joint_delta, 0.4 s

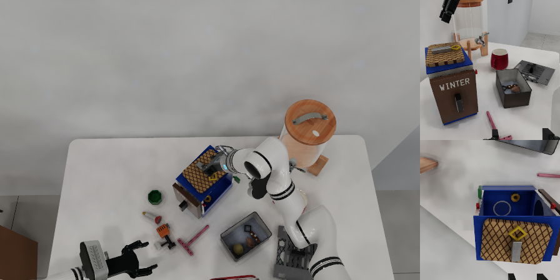R joints 81 113 -70 -67 29 103 174, 476 26 306, 36 34 -87, -69 72 -1, 31. L joints 7 -102 58 92 -90 -106 84, 241 222 203, 30 -78 -56, -93 -36 0, 62. Camera 55 46 1328, 44 -2 -90, -7 -100 -1

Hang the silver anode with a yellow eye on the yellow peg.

R468545475552471405478494
